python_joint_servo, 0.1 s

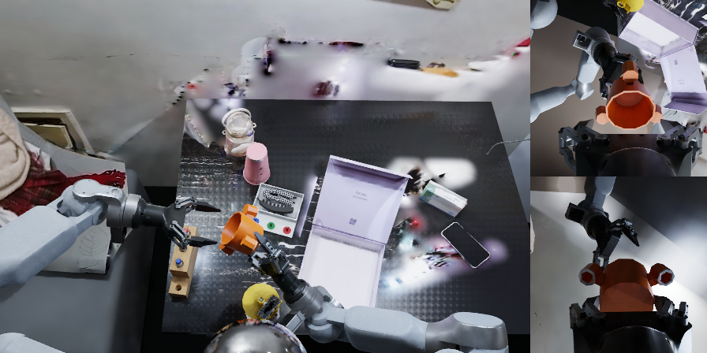R joints -29 44 -67 108 -37 -16 62, 377 35 325, 54 65 53, -21 -51 84, 79. L joints -51 -17 112 -103 87 1 -62, 383 100 364, -6 -98 -20, 93 2 -36, 101. Camera -31 -5 1344, 49 0 -87, 3 -100 1
right.servo_j([-0.513, 0.777, -1.163, 1.883, -0.643, -0.278, 1.074])
right.gripper.move(0.079)
left.servo_j([-0.892, -0.298, 1.959, -1.793, 1.526, 0.011, -1.078])
left.gripper.move(0.101)

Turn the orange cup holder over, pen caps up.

right.servo_j([-0.540, 0.818, -1.148, 1.862, -0.623, -0.274, 1.126])
right.gripper.move(0.038)
